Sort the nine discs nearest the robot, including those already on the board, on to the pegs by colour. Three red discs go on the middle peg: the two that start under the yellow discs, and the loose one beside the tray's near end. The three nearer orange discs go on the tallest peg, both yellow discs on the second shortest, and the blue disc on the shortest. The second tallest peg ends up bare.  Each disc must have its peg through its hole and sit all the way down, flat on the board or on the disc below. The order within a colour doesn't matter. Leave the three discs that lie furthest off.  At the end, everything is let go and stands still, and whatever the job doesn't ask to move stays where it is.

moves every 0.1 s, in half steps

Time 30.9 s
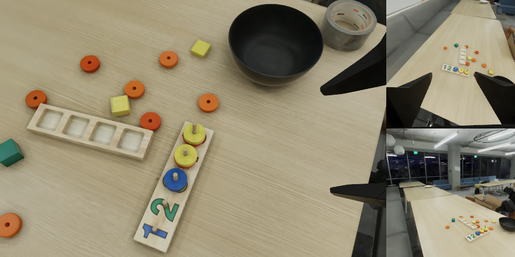C563 R529566281422563507507498600087

R493510501499496497461
R488520504500492494462
R485524505501490492477
R484524506501490492500
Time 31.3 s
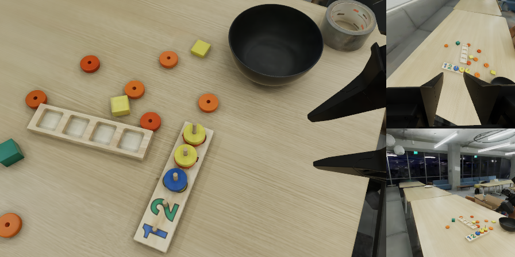C563 R526570282425566504503498600046

R485524505499490493507
R488520504500492494500
R486520503500492494500
R483522504500490494500
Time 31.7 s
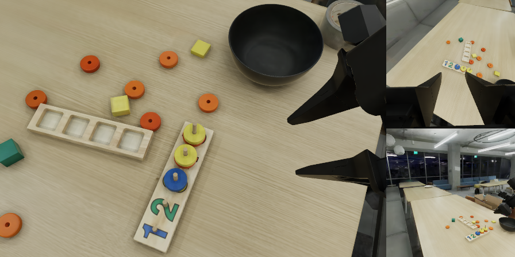C563 R524575283428570499497498600048

R484522506500490494500
R485522505501490492500
R485520505501490492500
R487520505500490494500
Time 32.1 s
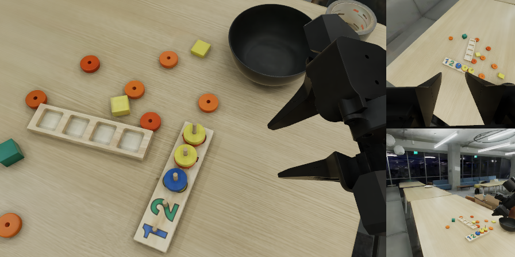C563 R521579284433574494490498599048

R487520505500490494500
R485522505500490494500
R483522504503490493500
R485524505503490493500
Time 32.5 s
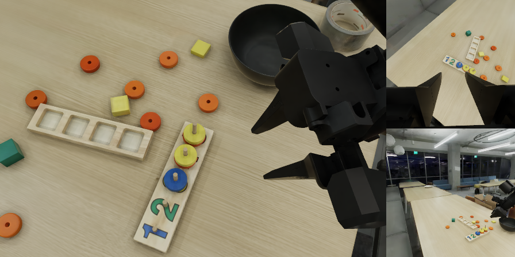C563 R518583285436576491484498599048

R484522506501492492500
R487518505500492494500
R487518505502492494500
R485520505502490494500
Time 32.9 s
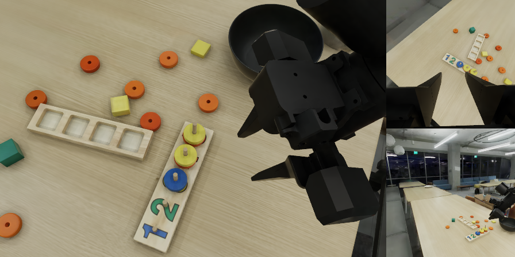C563 R515588286441580487477498597048

R482524506503490493500
R482524506501490492500
R484522506503490493500
R487518505502492494500
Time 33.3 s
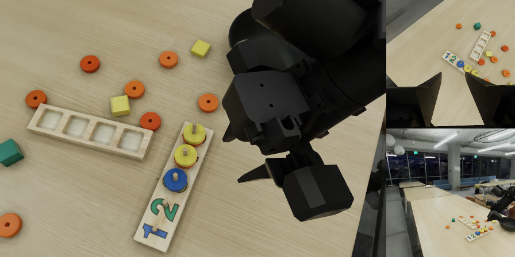C563 R512593287446583485471499596048

R487518505502492494500
R485520505502490494500
R485522505503490493500
R485522505503490493500
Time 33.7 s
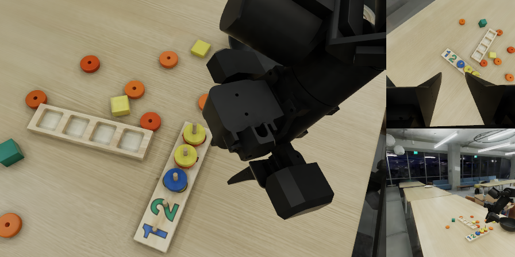C563 R509598288452586483464499593048

R484522506503490493500
R487518505502492494500
R485518505502492494500
R485520505505490493500
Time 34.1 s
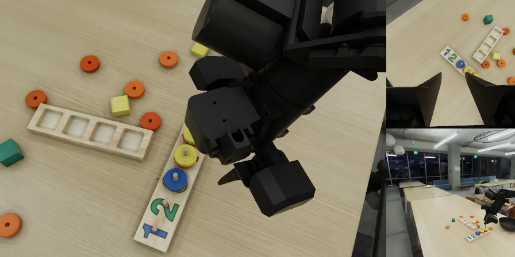C563 R506602289456588481459499591048

R484522506505490493500
R484524506505490493500
R482524506503490493500
R485518505502492494500
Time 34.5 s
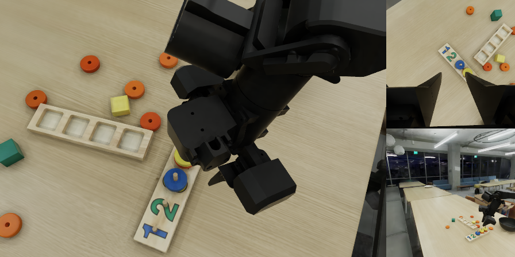C563 R503607290463591481452499588048

R487518505504492495500
R485520505504490495500
R484524506505490493500
R484522506505490493500
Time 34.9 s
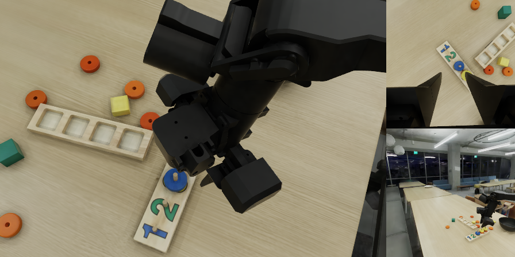C563 R500612291468593481447499584048

R484522506505490493500
R485518505504492495500
R492508503
R492508503503498499500
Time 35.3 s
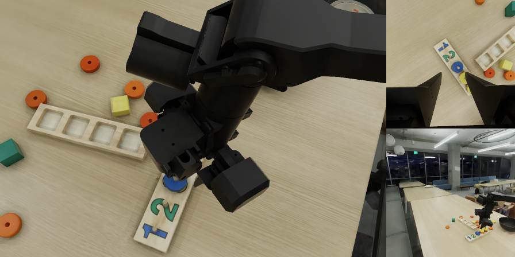C563 R498615292472594482443499582048

R491512505
R490512504500498500500
R490512502
R490510502501498498500
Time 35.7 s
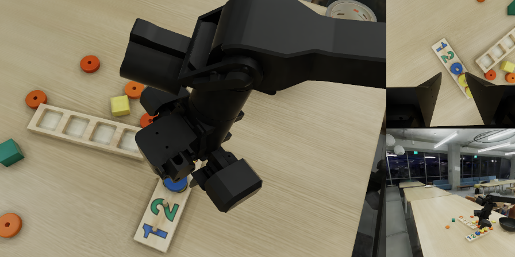C563 R496618292473594481442499581048

R492510503
R492508503
R494506504
R495506502
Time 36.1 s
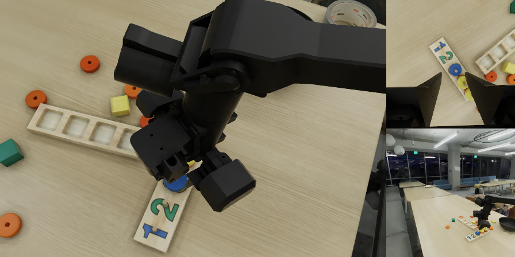C563 R495620293474595481441500581048

R495504502502498501500
R495506502
R493506501
R494506504
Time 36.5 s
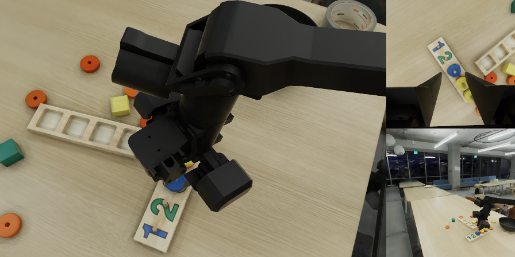C563 R494621293474595482441499581048

R494506504
R493506501
R493504501500498500500
R495504502
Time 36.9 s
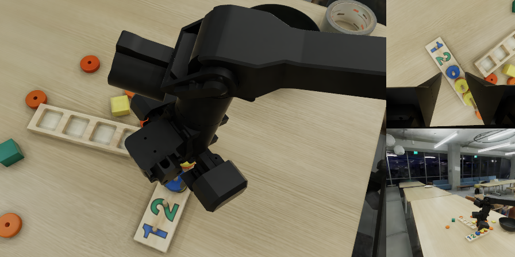C563 R493623293474595482440499580048

R497504503
R497504501
hold
hold
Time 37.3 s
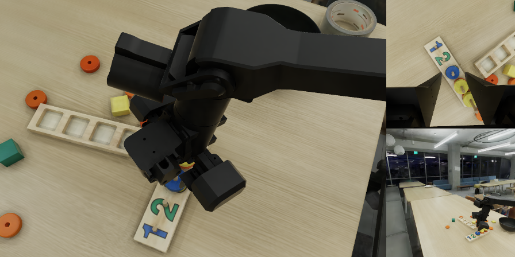C563 R493624294474595482440499580048

hold
hold
R499506502500498500500
R500514500500496500500
R500518500500494500500
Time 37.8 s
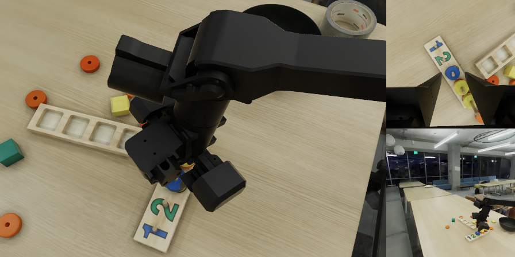C563 R493625293475595481439499579048

R499516497
R500510500502498501500
R500510500503498499500
R500512500500496500500
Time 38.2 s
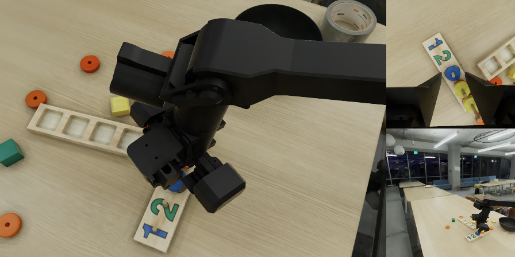C563 R493628293475595481437499578048

R498510499
R501512498500496500500
R500508500
R499508502
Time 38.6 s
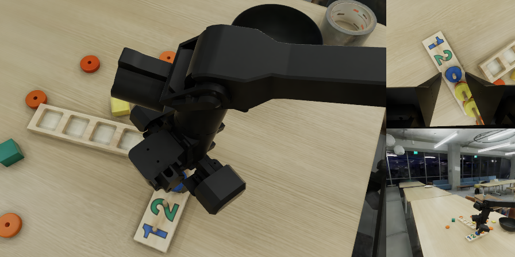C563 R493629293475595481435499576048

R500508500
R500510500
R500510500
R500508500
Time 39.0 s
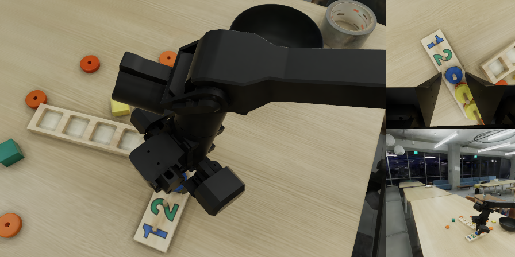C563 R493631293475595481435499576048

R500510500
R500508500500498500500
R497508501
R499510502
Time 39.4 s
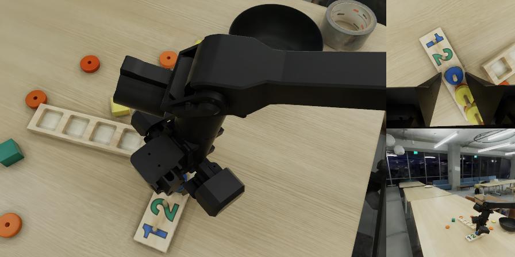C563 R493633293475595480435499576048

R500508500
R500502500500498500494
R500498500500498500494
R500498500500500500489
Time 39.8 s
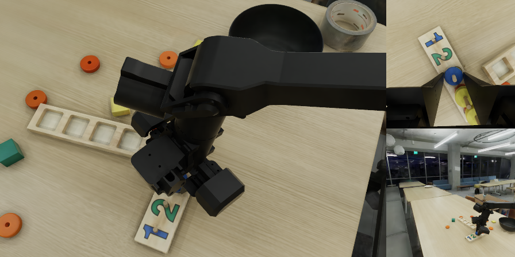C563 R493633293476595480434499575038

R497500501500500500489
R497500501500500500489
R500500500500500500489
R500500500500500500489
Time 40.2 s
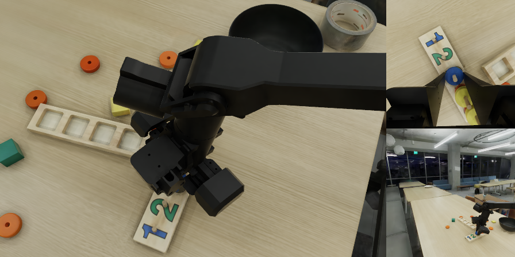C563 R493633293476595480434499575033

R500502500500500500489
R500500500500500500494
R500500500500500500494
R500500500500500500494
